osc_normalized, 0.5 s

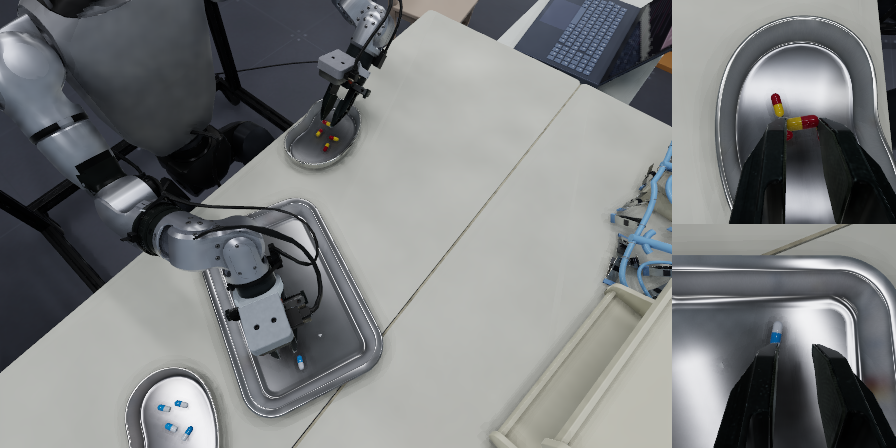R 404 -164 46, 60 -30 -75, -46 -89 -1, 19. L 191 184 51, 0 -72 -70, -100 -1 1, 18. Camera 503 -177 563, -28 35 -89, 77 64 1

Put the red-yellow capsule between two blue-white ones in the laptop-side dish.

[0.019, 0.039, -0.004, -0.003, -0.015, -0.056, 0.51, -0.038, 0.061, -0.009, -0.002, -0.004, -0.059, 0.67]
